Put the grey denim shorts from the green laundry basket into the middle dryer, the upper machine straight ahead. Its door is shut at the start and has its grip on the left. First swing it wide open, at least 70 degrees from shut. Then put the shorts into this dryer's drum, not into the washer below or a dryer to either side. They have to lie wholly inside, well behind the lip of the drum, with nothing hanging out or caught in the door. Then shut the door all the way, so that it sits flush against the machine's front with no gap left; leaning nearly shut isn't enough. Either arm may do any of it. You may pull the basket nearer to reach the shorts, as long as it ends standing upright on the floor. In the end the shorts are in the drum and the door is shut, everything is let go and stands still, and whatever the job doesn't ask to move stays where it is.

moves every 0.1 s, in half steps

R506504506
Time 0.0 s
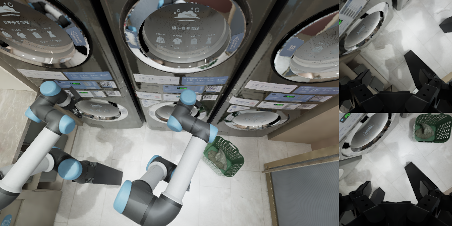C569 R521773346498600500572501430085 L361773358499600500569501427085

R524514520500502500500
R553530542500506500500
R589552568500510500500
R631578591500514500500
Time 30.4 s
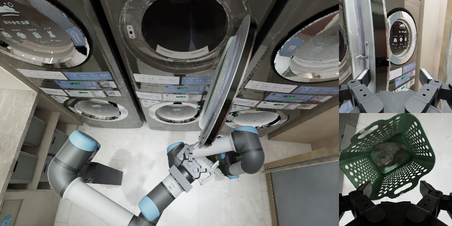C569 R631922314500600500525500403085 L539681282575500566566500425085

L547504485
L549504484
L551504484
L551504484502498500500
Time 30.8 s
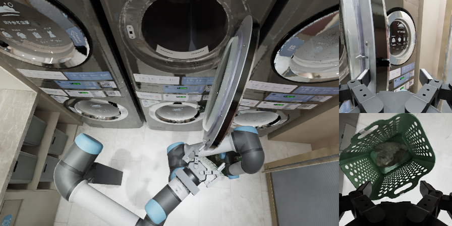C569 R631922314500600500525500403085 L545681280575500566566500425085

L551504484
L545504487
L545504489500496502500
L545504489
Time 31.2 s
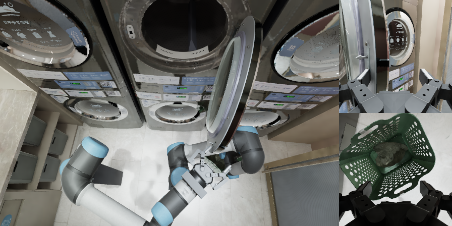C569 R631922314500600500525500403085 L550681278574500567567500426085

L547504491
L549504490
L551504490
L553504490
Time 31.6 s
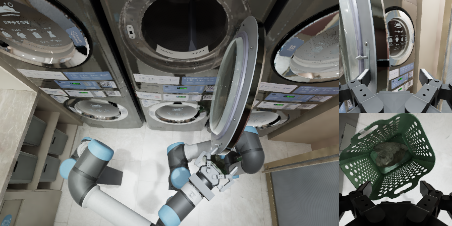C569 R631922314500600500525500403085 L555681277574500568568500426085

L553504488500498500500
L545504491
L532504496
L520504503
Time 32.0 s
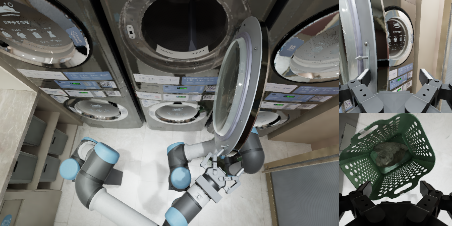C569 R631922314500600500525500403085 L560681276573500568568500427085

L502504498
L487504491
L477504484
L466502478
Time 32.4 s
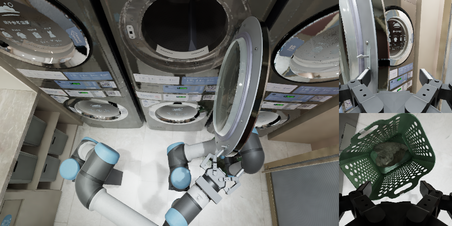C569 R631922314500600500525500403085 L559681275573500568568500427085

L462500477
L466500480
L469490482
L469480486
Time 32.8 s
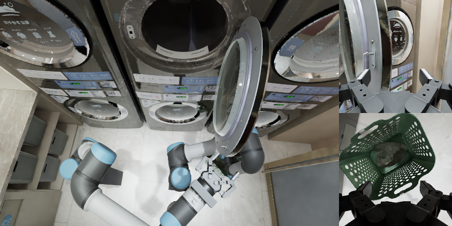C569 R631922314500600500525500403085 L555681272573500568568500427085

L469472488
L469466488
L469464488
L469464488
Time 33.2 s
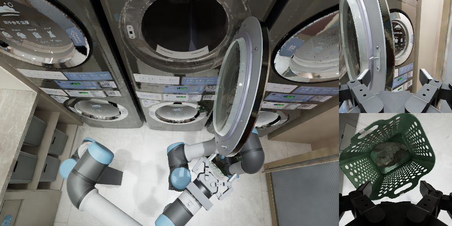C569 R631922314500600500525500403085 L551677271573500568568500427085

L469462488
L473466490
L479476491
L488484495
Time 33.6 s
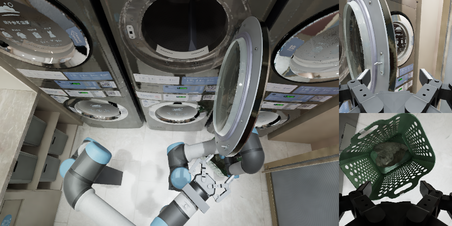C569 R631922314500600500525500403085 L548674270573500568568500427085

L494490496
L496494498
L498496500
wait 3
L495494508
L480482528
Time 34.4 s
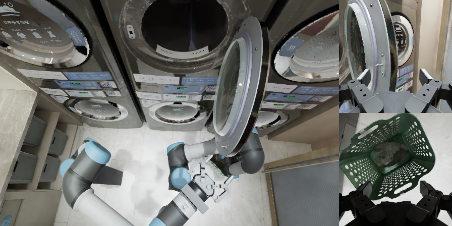C569 R631922314500600500525500403085 L547672270573500568568500427085

L456462557
L425444594500498502500
L389428630
L351420663498496502500
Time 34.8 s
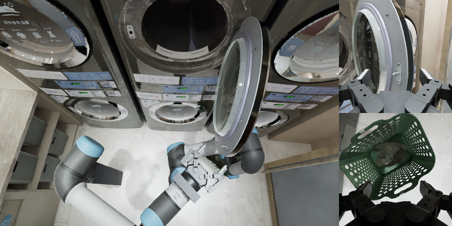C569 R631922314500600500525500403085 L539666279573501568568500427085

L313420690
L347442651
L321452663498498504500
L298468669498496504500
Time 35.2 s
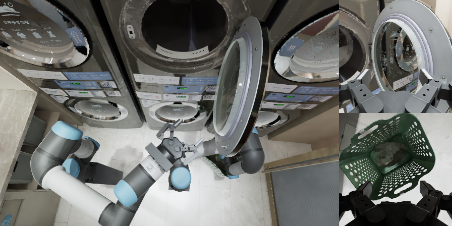C569 R631922314500600500525500403085 L518657300572502569569500428085

L335480636
L306496646496496504500
L286514652496496504500
L326518619496498504500
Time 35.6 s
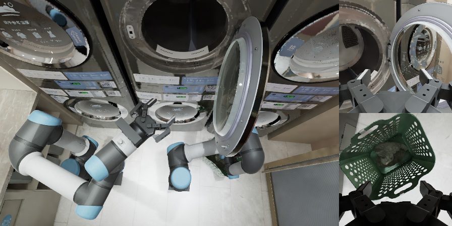C569 R631922314500600500525500403085 L498655315571503570570500429085

L306536624496498504500
L296554621496498506500
L284572620496498506500
L330564591496498504500
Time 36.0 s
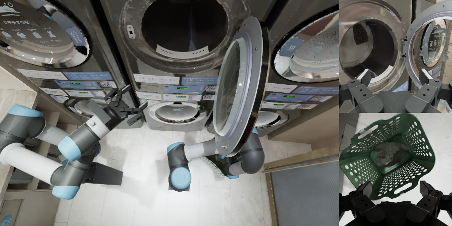C569 R631922314500600500525500403085 L471659333570506571571500430085

L339572582496498504500
L357574569
L374572557496498504500
L401562545
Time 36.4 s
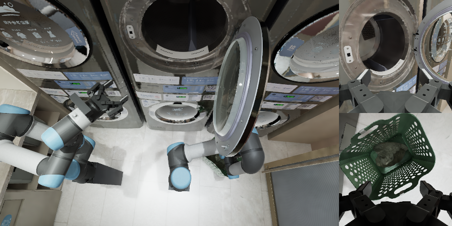C569 R631922314500600500525500403085 L452667341570508571571500430085

L434544529
L463530517
L483518509
L494510504
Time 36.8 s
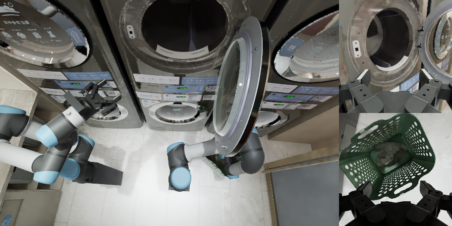C569 R631922314500600500525500403085 L446671344569509571572500430085

L500508502
L502506500
L502506500
L502504500
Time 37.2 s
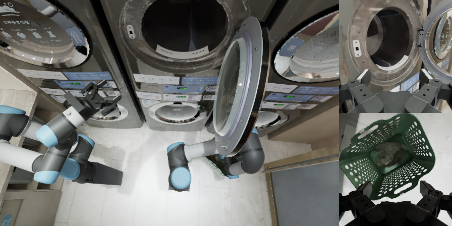C569 R631922314500600500525500403085 L446672344569509571572500430085

hold
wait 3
R504512504
R511542513498494502500
R522588526498488504500
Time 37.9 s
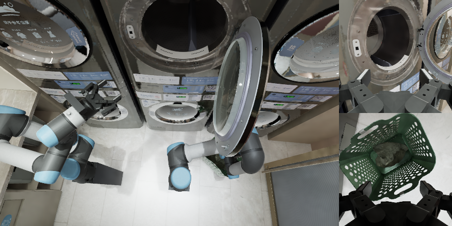C569 R632924315499600500525500403085 L446672344569509572572500430085

R529642540499478508500
R528696554499470510500
R521740565499464512500
R512698551499472510500
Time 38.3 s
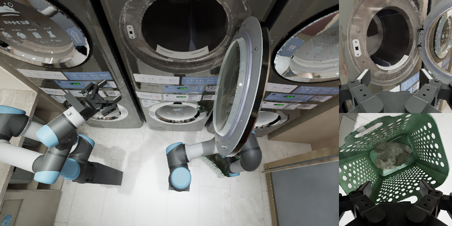C569 R635944320496600499535501406085 L446672344569509572572500430085

R496716554499470512500
R480726554499468512500
R464742553499466514500
R449740548499466514500
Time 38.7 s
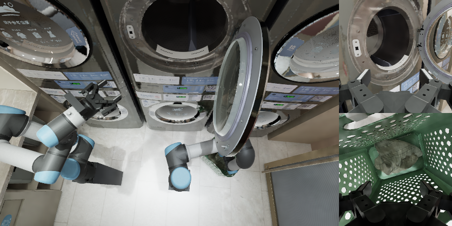C569 R634971327491600498547502412085 L446672344569509572572500430085

R445712540499468512500
R450664530499476510500
R463608519498484506500
R475564510498490504500
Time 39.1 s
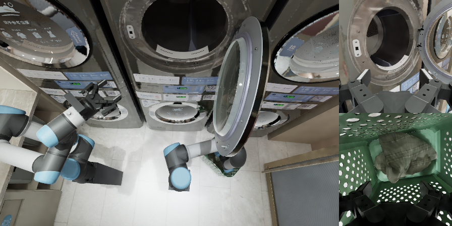C569 R629992331487599496556504417085 L446672344569509572572500430085

R486534505
R492516503
R494508502
R496504500
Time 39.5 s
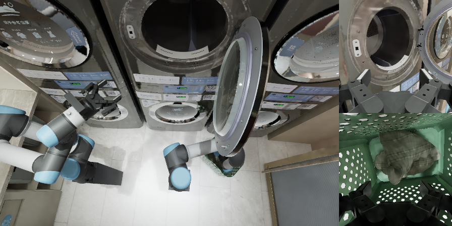C569 R628995331487599496557504418085 L446672344569509572572500430085

R498504500
hold
hold
hold
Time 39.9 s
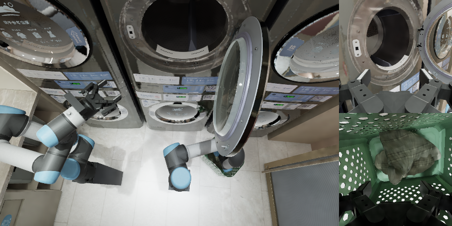C569 R627995331486599495558504418085 L446672344569509572572500430085

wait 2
R498510500
R498522500
R498524500
R496532502
R496538502
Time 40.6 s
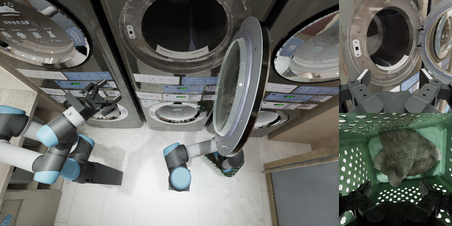C569 R627998331486599495558504419085 L446672344569509572572500430085

R496534502
R496538502
R496540500
R498534500
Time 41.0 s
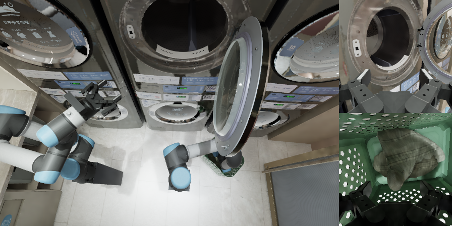C569 R627999331486599495558504419085 L446672344569509572572500430085

R498536500
R498538500
R500534500
R500534500
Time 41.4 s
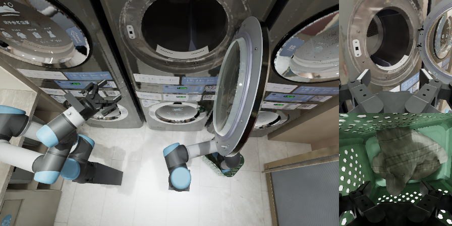C569 R626999331486599495558504419085 L446672344569509572572500430085

R500534500
R500530500
R500526500
R500520500
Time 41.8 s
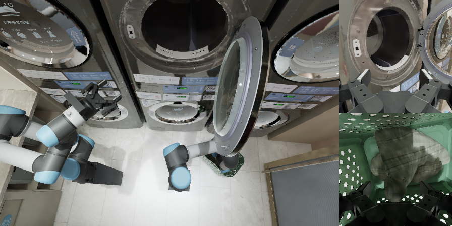C569 R626999331486599495558504419085 L446672344569509572572500430085

R500514500500500500460
R500510500500500500460
R500506500500500500460
hold
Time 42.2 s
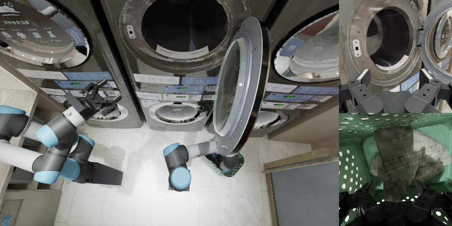C569 R626999331486599495558504419072 L446672344569509572572500430085

R500502500500500500460
R500500500500500500460
R500500500500500500460
R500500500500500500460
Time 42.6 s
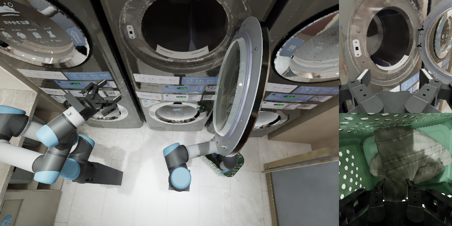C569 R626999331486599495558504419034 L446672344569509572572500430085

R500500500500500500466
R500500500500500500472
R500492500500500500474
R500484500500500500475
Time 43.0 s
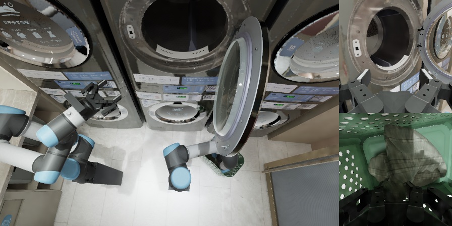C569 R626999331486599495558504419025 L446672344569509572572500430085

R500472500500500500475
R502460502
R504452502
R506452504
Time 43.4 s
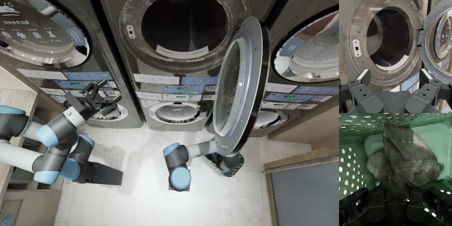C569 R625999331486599495558504419025 L446672344569509572572500430085

R506460504
R508472503
R508480503
R508488503
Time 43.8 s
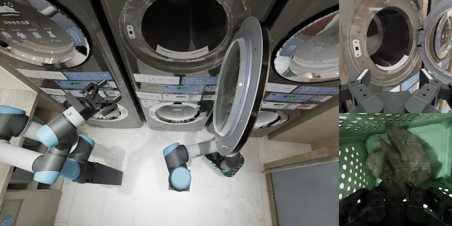C569 R625999331486599495558504419024 L446672344569509572572500430085

R508490503
R508492503
R506492502
R506494502
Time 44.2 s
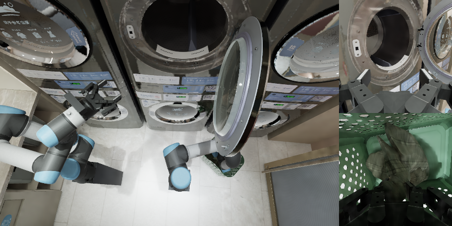C569 R626999331486599495558504419024 L446672344569509572572500430085

R504498500
R502500500
hold
R500498500500502498490
R502486502495504492490
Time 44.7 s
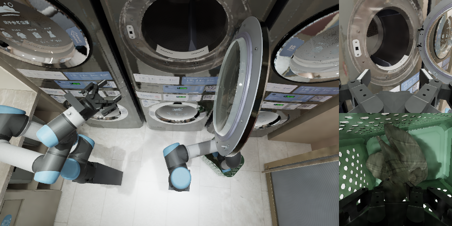C569 R626999331487599495558504418024 L446672344569509572572500430085

R504466504491508483490
R505442508484514473490
R507412512479520459490
R507380518476528448490
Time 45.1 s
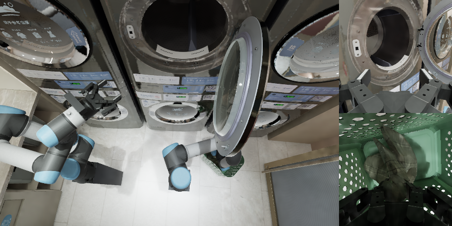C569 R627998332497599490553493416024 L446672344569509572572500430085

R506346522477534435490
R500312524481540425490
R492280525488544417490
R482250525495548410490
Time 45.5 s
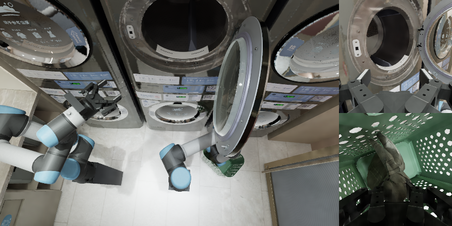C569 R628977335523595480534472410024 L446672344569509572572500430085

R483300517501538428490
R473282516509540425490
R461266511514540423490
R448240506522544416490
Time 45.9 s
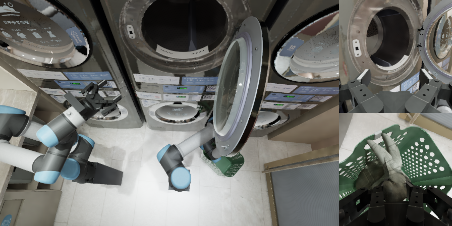C569 R625950337549584475508467406024 L446672344569509572572500430085

R454290501519534434490
R446282496525534434490
R439284490529532436490
R433280485533532435490
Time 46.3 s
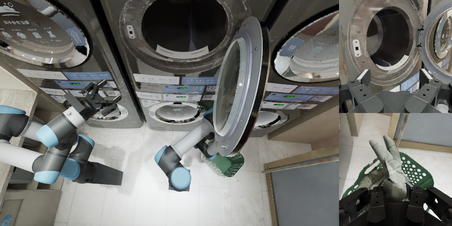C569 R619923337568569474485478404024 L446672344569509572572500430085

R432290481536528439490
R438318480532524448490
R451362482525518462490
R467410486516512475490
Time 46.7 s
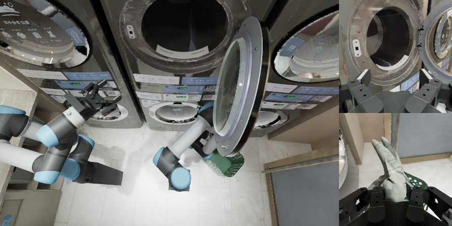C569 R612902335578557474473494404024 L446672344569509572572500430085

R479448491509506485490
R490474495506504494490
R496488496
R498496498
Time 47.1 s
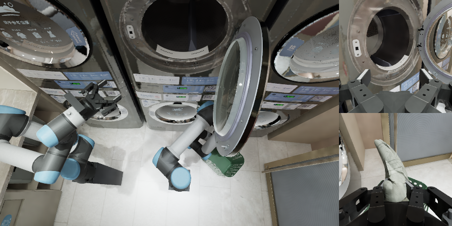C569 R610896334581553474470500405024 L446672344569509572572500430085

hold
hold
hold
hold
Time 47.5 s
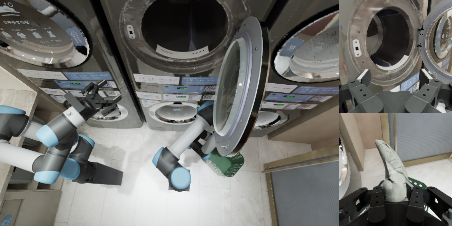C569 R610896334581553474469500405024 L446672344569509572572500430085

R494500504
R477500520500498502490
R451500540502496506490
R418498562505494510490
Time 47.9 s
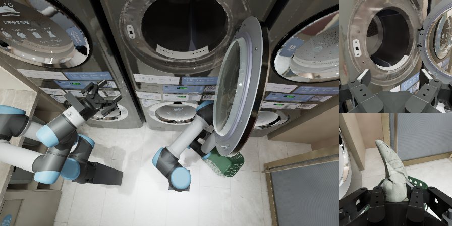C569 R607896336580554475470501405024 L446672344569509572572500430085

R383496579505492512490
R348492587505492514490
R318488585505490514490
R293482573503490512490
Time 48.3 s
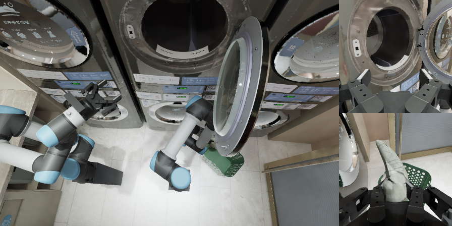C569 R591895347578559479473501404024 L446672344569509572572500430085

R275476556501490510490
R270470533498490506490
R274464508496490502490
R287460487496490496490
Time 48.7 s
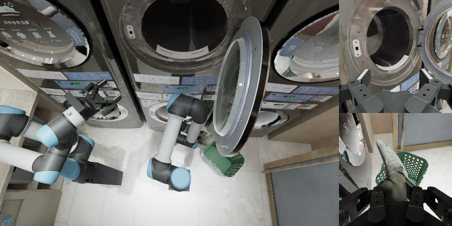C569 R567892352577562482477501403024 L446672344569509572572500430085

R309458470496490494490
R337460460497490492490
R371464459497490492490
R407472465497492492490
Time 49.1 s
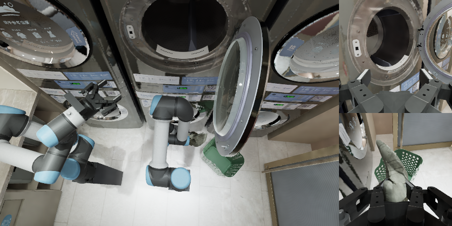C569 R543887349579559485481500402024 L446672344569509572572500430085

R442482476500494494490
R467490484
R483496491
R492498495
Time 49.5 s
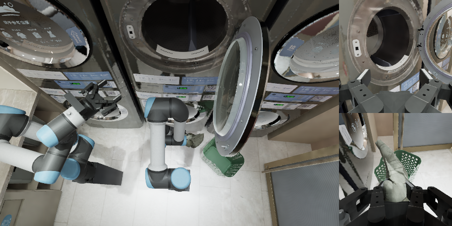C569 R537885346581558487483500401024 L446672344569509572572500430085

R496500498
hold
R498496504
R495482514498498502490
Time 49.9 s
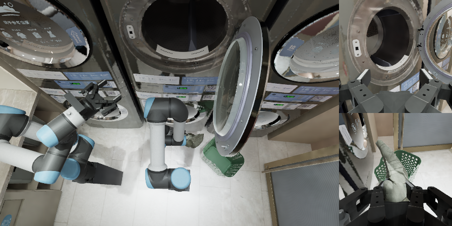C569 R537885346581557487483500401024 L446672344569509572572500430085

R488460529498494502490
R477434548498490504490
R467404565498484506490
R455374575501480508490
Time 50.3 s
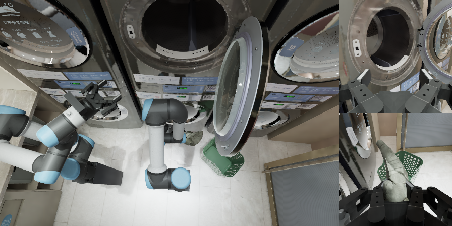C569 R535880350581558488486499401024 L446672344569509572572500430085

R444344580501476510490
R434318579501472510490
R425296570499468510490
R418278554499464510490
